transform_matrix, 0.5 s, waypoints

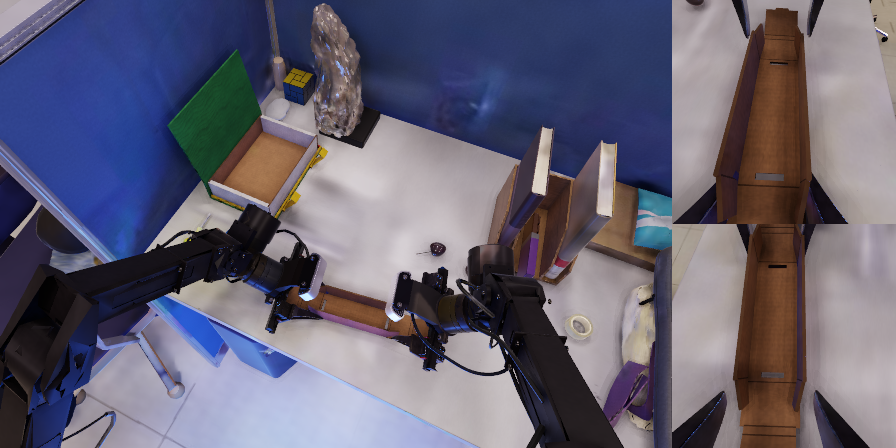R 422 -127 34, 1 65 -76, 100 -1 0, 64. L 427 19 10, -2 -82 -57, -100 2 1, 49. Camera 166 -77 747, 50 13 -86, 24 -97 0
right matrix: 0.012 1.000 0.006 0.422 0.761 -0.013 0.649 -0.127 0.649 -0.003 -0.761 0.034; gripper: 0.064
left matrix: -0.005 -1.000 -0.018 0.427 -0.575 0.018 -0.818 0.019 0.818 0.006 -0.575 0.010; gripper: 0.049

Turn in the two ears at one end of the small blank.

right matrix: 0.018 1.000 0.014 0.424 0.767 -0.022 0.641 -0.126 0.641 -0.001 -0.767 0.036
left matrix: -0.005 -1.000 -0.018 0.427 -0.575 0.018 -0.818 0.019 0.818 0.007 -0.575 0.010; gripper: 0.039
